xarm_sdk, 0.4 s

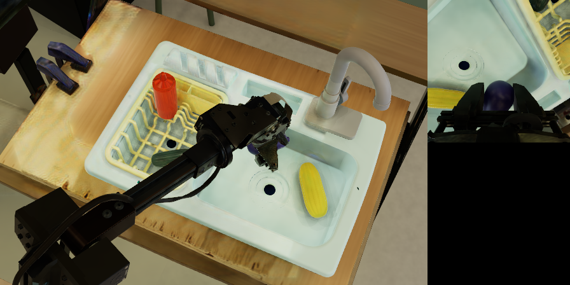R 399 -117 111, 26 6 -96, 57 80 20, 34. Camera 44 -220 830, 41 20 -89, 43 -90 0
arm.set_servo_cartesian([399.1, -116.9, 111.4, 168.3, 10.1, 142.3])
arm.set_gripper_position(564)

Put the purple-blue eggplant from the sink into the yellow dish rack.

arm.set_servo_cartesian([379.8, -46.8, 132.1, 169.6, 11.1, 147.7])
arm.set_gripper_position(0)
